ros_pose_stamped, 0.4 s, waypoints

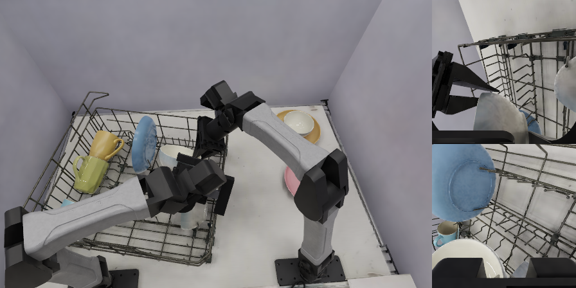R 293 14 204, 7 62 -78, 10 -78 -61, 13. L 248 57 234, 72 -11 -69, -64 30 -71, 61. Camera -105 -21 844, 57 -3 -82, -6 -100 0
right_pose: {position: {x: 0.2931, y: 0.0142, z: 0.2035}, orientation: {x: -0.943, y: -0.035, z: -0.047, w: 0.328}}
right_gripper: {position: 0.0129}
left_pose: {position: {x: 0.2482, y: 0.0571, z: 0.2341}, orientation: {x: -0.523, y: 0.756, z: -0.273, w: 0.284}}
left_gripper: {position: 0.0607}

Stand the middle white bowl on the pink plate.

right_pose: {position: {x: 0.2929, y: 0.0145, z: 0.2037}, orientation: {x: -0.943, y: -0.035, z: -0.047, w: 0.328}}
right_gripper: {position: 0.0000}
left_pose: {position: {x: 0.2481, y: 0.0570, z: 0.2340}, orientation: {x: -0.523, y: 0.756, z: -0.273, w: 0.285}}
left_gripper: {position: 0.0263}
